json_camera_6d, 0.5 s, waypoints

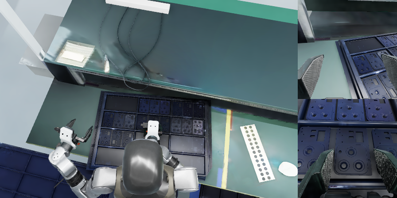R 23 131 1088, 8 -52 85, 100 7 -5, 55. L -289 110 946, 38 -71 59, 92 33 -19, 82. Camera 1079, 1 -38 -93
{"right": {"position": [0.023, 0.131, 1.088], "rotation": [0.035, -0.849, -0.527, 0.996, 0.075, -0.053], "gripper": 0.055}, "left": {"position": [-0.289, 0.110, 0.946], "rotation": [0.056, -0.619, -0.784, 0.924, 0.329, -0.194], "gripper": 0.082}}

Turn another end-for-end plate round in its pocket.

{"right": {"position": [0.023, 0.119, 1.058], "rotation": [0.041, -0.811, -0.584, 0.996, 0.083, -0.045], "gripper": 0.055}, "left": {"position": [-0.289, 0.110, 0.946], "rotation": [0.056, -0.618, -0.784, 0.924, 0.330, -0.194], "gripper": 0.082}}
